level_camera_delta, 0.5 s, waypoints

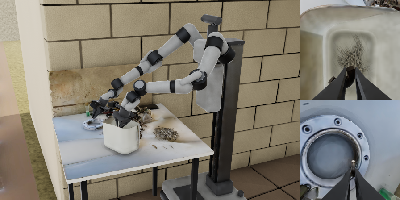R -343 782 1843, -52 84 -13, -81 -44 40, 7. L -158 716 1547, -30 92 25, 67 2 74, 14. Camera 832, 0 34 94, 100 0 0

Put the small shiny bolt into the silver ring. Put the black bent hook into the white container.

R501510496500499500493 L499551501500500500486
